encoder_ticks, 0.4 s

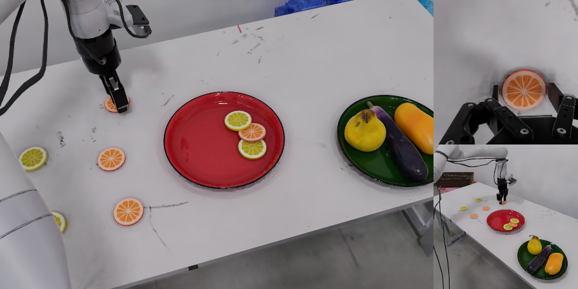R joints 43 49 132 -60 -56 -86 -44, 564 379 11, 0 0 -100, -77 -63 0, 67. Camera -2 3 707, 56 15 -81, 19 -98 -4
2540,2609,3551,1369,1408,1068,1544,67

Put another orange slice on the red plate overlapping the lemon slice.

2539,2608,3550,1366,1408,1069,1545,64
